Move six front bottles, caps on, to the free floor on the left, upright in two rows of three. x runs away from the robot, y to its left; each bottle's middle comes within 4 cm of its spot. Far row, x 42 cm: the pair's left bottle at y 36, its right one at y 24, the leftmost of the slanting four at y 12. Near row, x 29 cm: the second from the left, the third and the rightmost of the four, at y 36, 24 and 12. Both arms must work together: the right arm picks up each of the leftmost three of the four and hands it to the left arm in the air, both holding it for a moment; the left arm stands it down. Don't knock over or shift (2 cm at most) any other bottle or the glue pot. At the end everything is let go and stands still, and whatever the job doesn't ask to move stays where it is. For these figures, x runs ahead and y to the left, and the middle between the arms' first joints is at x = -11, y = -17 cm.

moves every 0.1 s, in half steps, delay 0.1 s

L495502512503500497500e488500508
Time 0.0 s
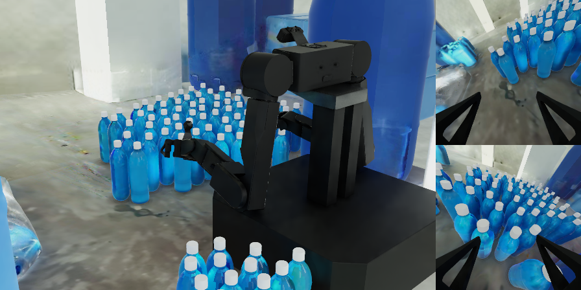C520 R544660760439532573567472568100e637658682 L457664687441538571581532549099e515658583

L481506544503502490500e455496532
L462512589507506480500e412488567
L431506620505506475500e371470595
L403504619498502475500e352448605
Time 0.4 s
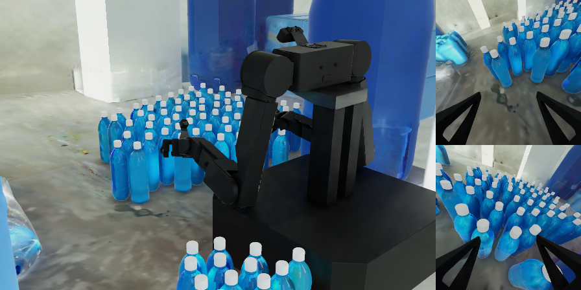C520 R544660760439532573567472568100e637658682 L453665701450542575586516549099e503654593

L386504605492496475500e352426605
L372498581488490477500e364412594
L370490553487486481500e383406577
L380486525487482487500e411416556
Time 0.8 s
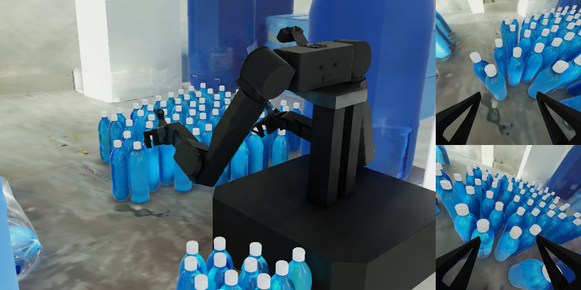C520 R544660760439532573567472568100e637658682 L435664719456551574586501551099e481644609

L418492504490486494500e445444532
L461504496494494498500e475474511
L488510493
L494510492
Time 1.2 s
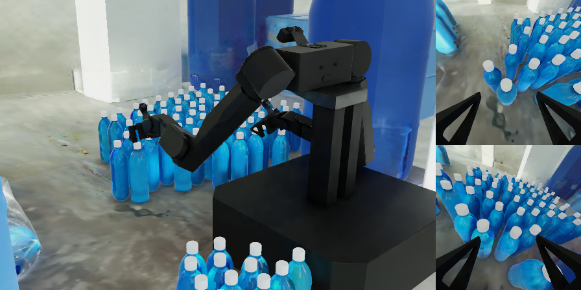C520 R544660760439532573567472568100e637658682 L423661722454556568582499557099e471634616

L492506494
L492504494
L492504494
L494502495
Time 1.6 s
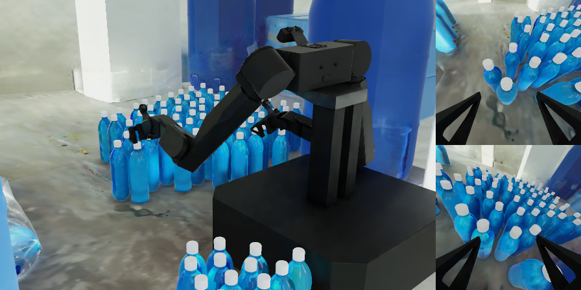C520 R544660760439532573567472568100e637658682 L422662722454557568582499557099e471634616

L495502496
hold
hold
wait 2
L496504505500500500465
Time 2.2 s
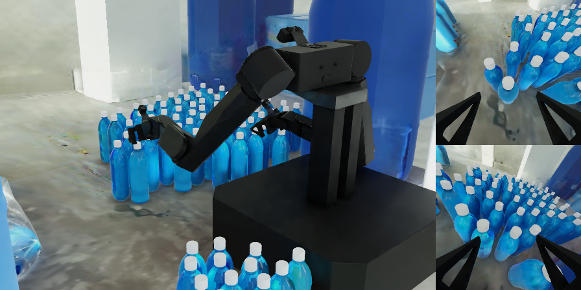C520 R544660760439532573567472568100e637658682 L422663721454557568582499557099e470634616

L492508509500500500465
L485520521500500500478
L483526533
L484536538
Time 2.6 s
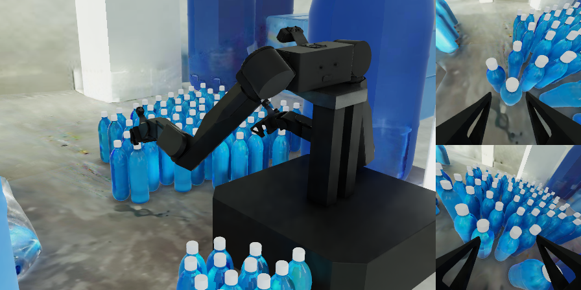C520 R544660760439532573567472568100e637658682 L418665722452557567582501557062e470633618

L491540542
L490538536
L491530529
L495522522
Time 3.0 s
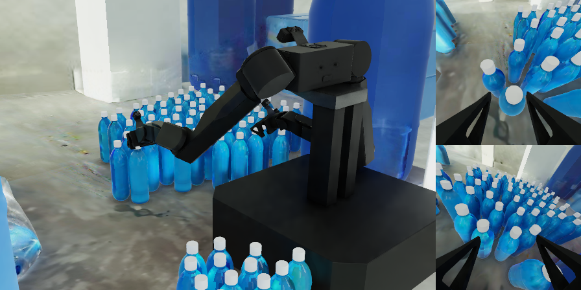C520 R544660760439532573567472568100e637658682 L414672728452557567582500558063e469630626

L502514520
L507506516498502499460
L513500516501502498460
L511496515503502500460
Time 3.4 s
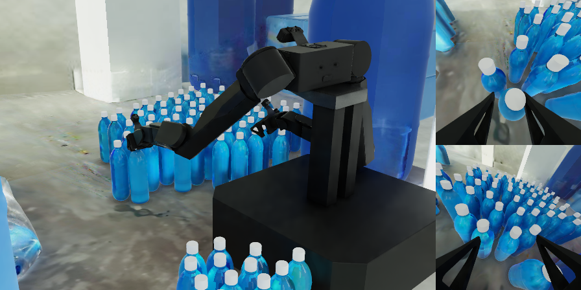C520 R544660760439532573567472568100e637658682 L413674729453558567582500557040e469628629

L509498511501500498471
L508498509500500500471
L509498511501500498471
L508486509
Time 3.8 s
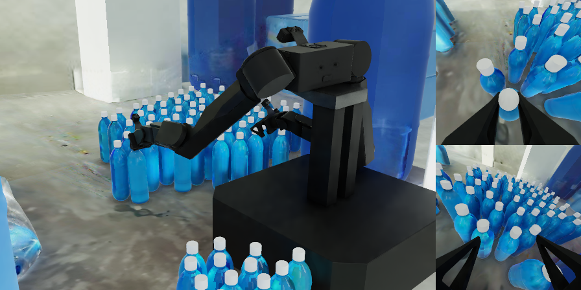C520 R544660760439532573567472568100e637658682 L413674729453558567582500557030e469628629

L506476508
L505454507
L502428510
L501420514509504505490
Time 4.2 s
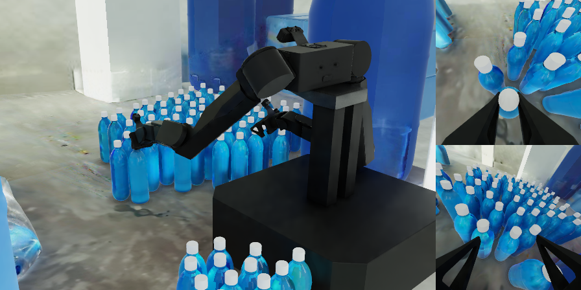C520 R544660760439532573567472568100e637658682 L416674729455562564582500558030e470629629

L492412516514504509490
L484422516514502509490
L486436514512500507490
L487444515510500506490
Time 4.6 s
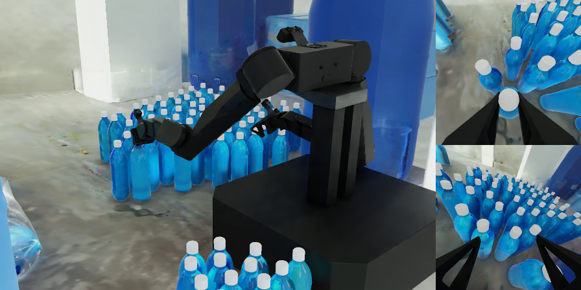C520 R544660760439532573567472568100e637658682 L417670729455562564582500557029e469629628

L487444515510500506490
L489444517510500506490
L489444517510500506490
L488448514510502506490
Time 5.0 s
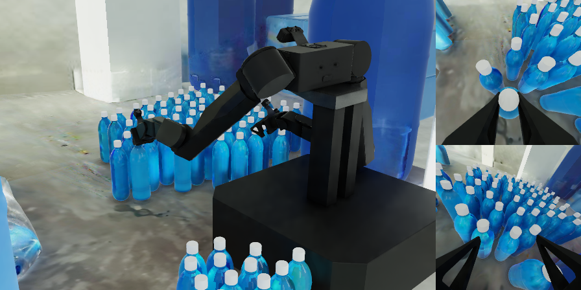C520 R544660760439532573567472568100e637658682 L417669729455561565582500557029e469629628

L487458510507500504490
L486472504
L495486503
hold
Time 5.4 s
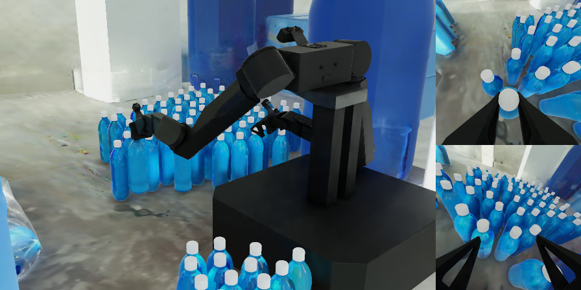C520 R544660760439532573567472568100e637658682 L415663730454558567582500557029e468628628

L504504501
L504504501
L503502500
L503502500
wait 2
L501504498
L503504500
hold
L504504493
L504504485
L501506464500496500490
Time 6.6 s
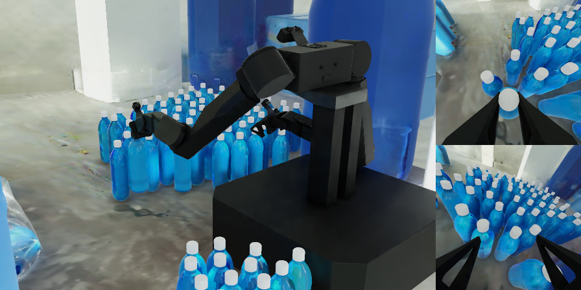C520 R544660760439532573567472568100e637658682 L415662731454558568582499557029e468628627

L493510442497492500490
L486512423497490500490
L480510418497490500490
L476506420499492502490
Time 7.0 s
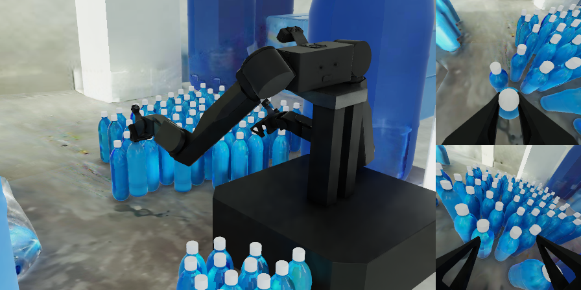C520 R544660760439532573567472568100e637658682 L414664719451559564579499561029e468631617

L475502424500492500490
L473502423500490500490
L472506422499490502490
L471508419497490500490
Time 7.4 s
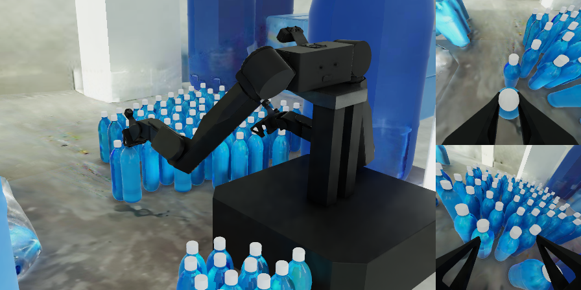C520 R544660760439532573567472568100e637658682 L410663707448558562576499565029e468632608

L469510419497490500490
L467508418497490500490
L466508419497490500490
L464506418497490500490
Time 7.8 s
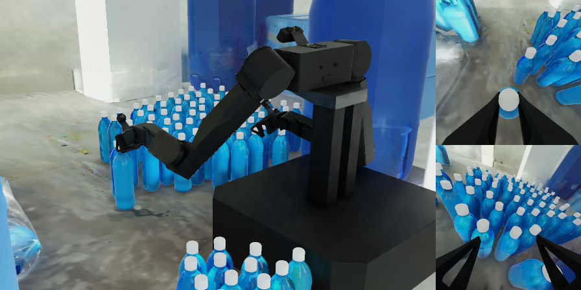C520 R544660760439532573567472568100e637658682 L405664694445559559572499569029e468632598

L463508417497490500490
L463508417497490500490
L463510414497490500490
L463508414497490500490
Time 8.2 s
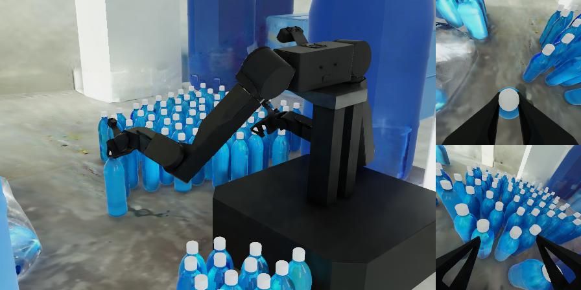C520 R544660760439532573567472568100e637658682 L399665681442560555568498573029e468631589

L461508413496488502490
L460508414496488502490
L460508414496488499490
L460510414496488499490
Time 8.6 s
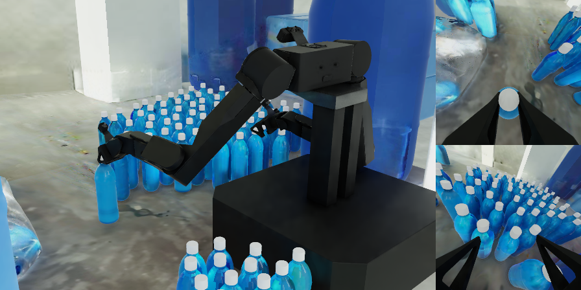C520 R544660760439532573567472568100e637658682 L393665668439560552564498577029e469629581

L460514414494488500490
R500488500 L463522420493490499490
R500476500 L469526427494490498490
R496452499 L475538443494490498490
